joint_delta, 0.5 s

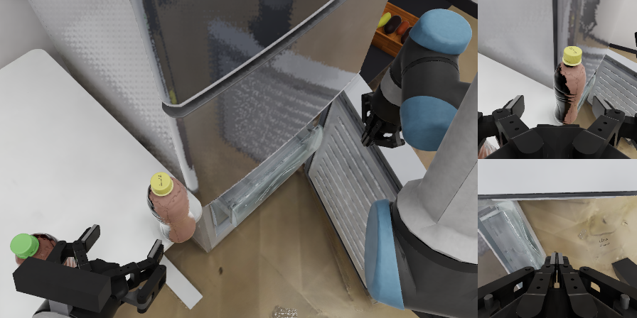R joints -237 -68 150 -170 -86 59, 296 -422 44, 4 7 -100, -90 43 -1, 1. L joints -209 -57 150 -237 -115 16, 411 55 202, 44 -72 -53, -85 -52 1, 85. Camera 187 59 757, 33 -33 -89, -71 -71 0

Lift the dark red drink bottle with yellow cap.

R487538497471504515499 L497548487446491494500
